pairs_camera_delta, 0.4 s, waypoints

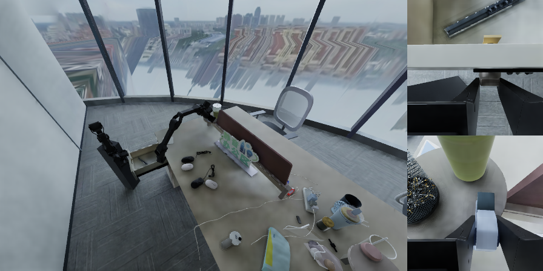R 71 -172 1423, 50 29 82, 65 49 -57, 19. L -782 269 1415, 33 54 77, 51 59 -63, 18. Camera 991, 0 -75 -66

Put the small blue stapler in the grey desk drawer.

R: position x=-137 y=+37 z=-52 rotation rx=+0.0 ry=-4.9 rz=-4.6 grip=-14 | L: position x=+0 y=+0 z=+0 rotation rx=+0.0 ry=+0.0 rz=-0.1 grip=-5
